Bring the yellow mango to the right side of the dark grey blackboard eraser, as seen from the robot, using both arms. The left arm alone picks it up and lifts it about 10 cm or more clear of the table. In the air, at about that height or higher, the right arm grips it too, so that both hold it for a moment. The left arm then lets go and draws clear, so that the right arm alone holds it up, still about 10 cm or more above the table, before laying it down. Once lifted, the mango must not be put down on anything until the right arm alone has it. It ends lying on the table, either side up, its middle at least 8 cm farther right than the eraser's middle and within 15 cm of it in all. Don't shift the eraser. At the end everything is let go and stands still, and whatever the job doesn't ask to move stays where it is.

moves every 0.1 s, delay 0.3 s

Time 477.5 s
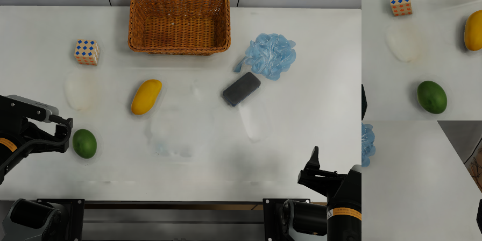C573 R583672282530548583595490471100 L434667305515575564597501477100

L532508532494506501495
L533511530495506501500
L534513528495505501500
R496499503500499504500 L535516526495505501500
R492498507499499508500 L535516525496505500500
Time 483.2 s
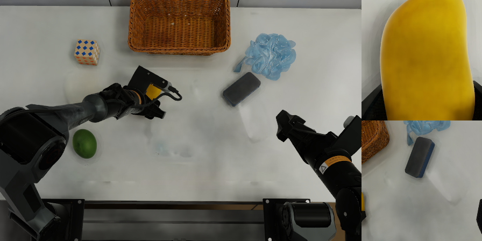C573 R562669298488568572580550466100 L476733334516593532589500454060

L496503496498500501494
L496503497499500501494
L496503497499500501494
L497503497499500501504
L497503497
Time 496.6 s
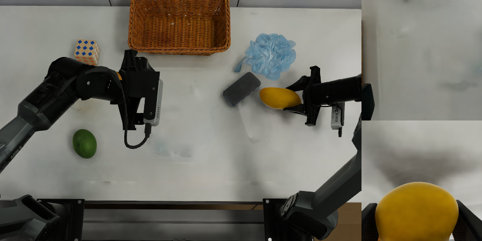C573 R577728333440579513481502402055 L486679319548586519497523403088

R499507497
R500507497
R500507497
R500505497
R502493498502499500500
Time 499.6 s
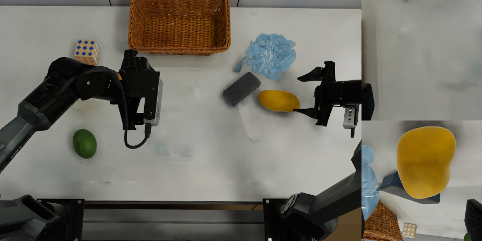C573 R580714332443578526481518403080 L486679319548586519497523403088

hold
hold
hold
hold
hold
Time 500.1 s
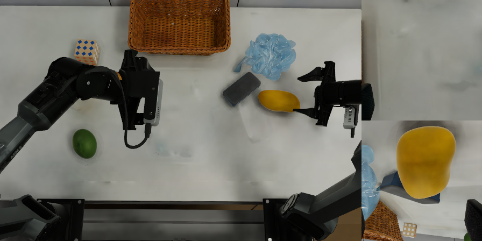C573 R580714332443578526481518403080 L486679319548586519497523403088

hold
hold
hold
hold
hold
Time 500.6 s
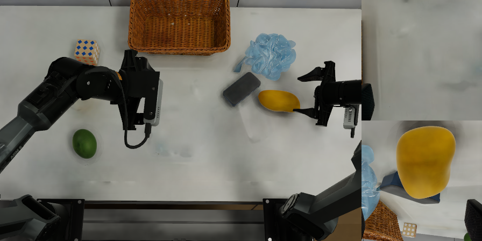C573 R580714332443578526481518403080 L486679319548586519497523403088

done
